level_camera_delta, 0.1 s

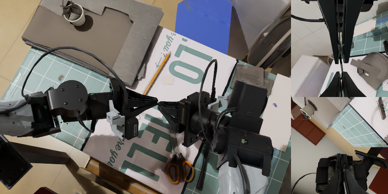R 41 645 132, -73 53 43, -1 62 -78, 6. L 13 662 146, 97 19 13, -2 62 -78, 5. Camera 826, 0 97 23, 100 0 0

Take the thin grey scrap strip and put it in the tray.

R499498501500500501498 L500500502500499500499
